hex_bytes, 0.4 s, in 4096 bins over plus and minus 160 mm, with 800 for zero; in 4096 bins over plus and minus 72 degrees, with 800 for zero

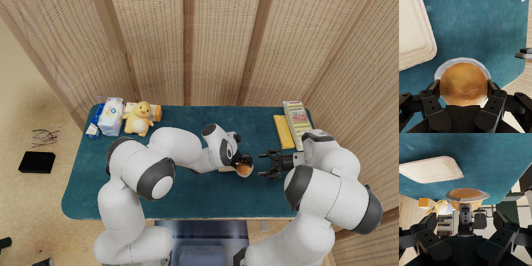R 306 1055 501, -87 47 15, -17 0 -99, 85. L 233 1096 513, 55 83 -10, 81 -56 -14, 66. Camera 1242, 2 84 54, 100 -2 0

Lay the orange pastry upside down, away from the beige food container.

7FF8038DC80980A803005800800800800800800393
